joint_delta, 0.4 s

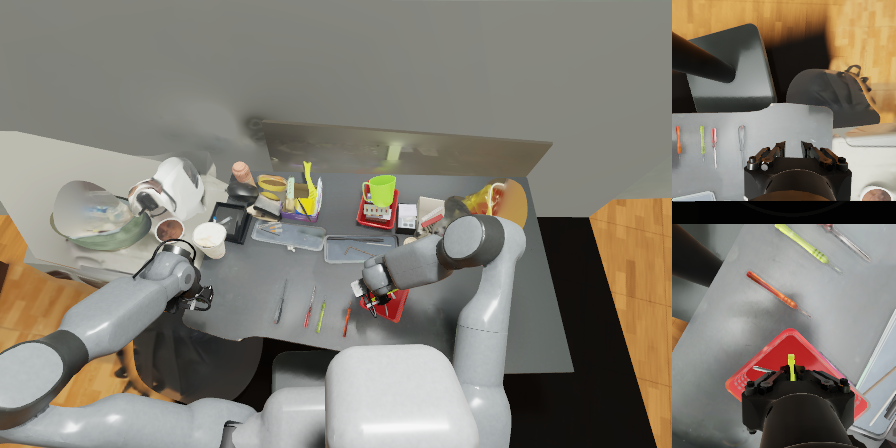R joints 47 79 -125 105 61 -27 -19, 377 -125 33, 2 -8 -100, 92 38 -1, 9. L joints 78 43 -22 -120 50 -46 9, 334 369 241, 1 0 -100, 23 97 0, 28. Camera 50 31 1386, 40 -2 -92, -3 -100 1

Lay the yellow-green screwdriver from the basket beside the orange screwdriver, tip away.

R571502532557404570427491 L500500500500500500500501
